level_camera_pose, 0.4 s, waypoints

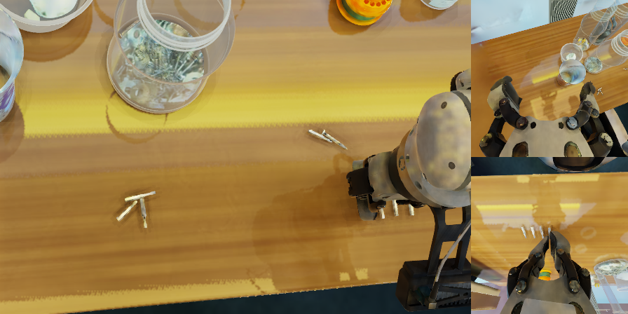R 329 832 165, -1 100 0, -99 -1 -11, 2. L -153 629 213, 20 57 80, 97 -2 -22, 120. Camera 847, 22 95 22, 97 -22 0
R582708291499600500401499489002 L462657303520557580597498478120

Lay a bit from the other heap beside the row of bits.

R582709291499600500401499489000
